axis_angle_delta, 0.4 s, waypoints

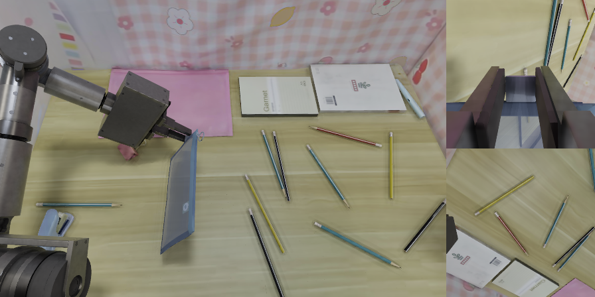R 398 -366 315, 4 5 -100, -62 78 1, 80. L 534 147 86, -7 -81 -58, 15 -58 80, 16. Camera 212 81 586, 49 -4 -87, -4 -100 2

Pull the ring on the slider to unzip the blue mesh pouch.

right position: 6.2 7.1 -1.6; rotation: 0.44 -0.31 -0.84 25.5
left rotation: -0.82 0.56 0.11 0.1; gripper: 0.0
